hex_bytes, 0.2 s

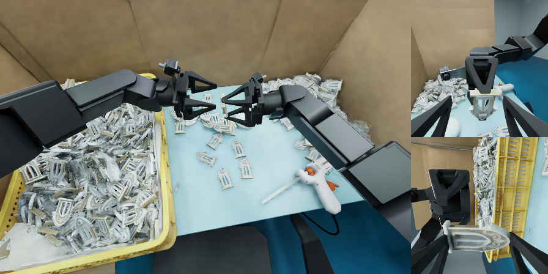R 57 392 318, -98 18 1, 19 98 6, 72. L 15 354 329, 100 -4 -7, -7 4 -100, 66. Base. Camera 635, 0 86 50, 100 1 0

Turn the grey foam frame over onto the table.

83678A7B88DA8318496307FC7F48108067F880256C800800800
